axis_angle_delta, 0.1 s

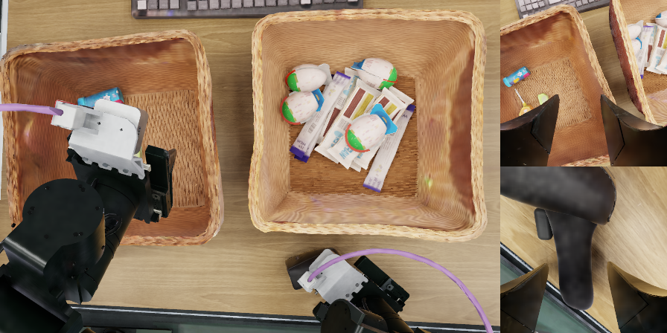R 108 -97 23, 29 33 -90, 76 -65 0, 63. L 321 167 290, 78 -20 -60, -25 -97 -1, 45. Camera 286 -11 855, 3 11 -99, 2 -99 -11

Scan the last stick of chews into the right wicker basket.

right position: 0.3 0.4 0.5; rotation: 0.75 -0.64 -0.16 1.3; gripper: 6.4
left gripper: 4.6
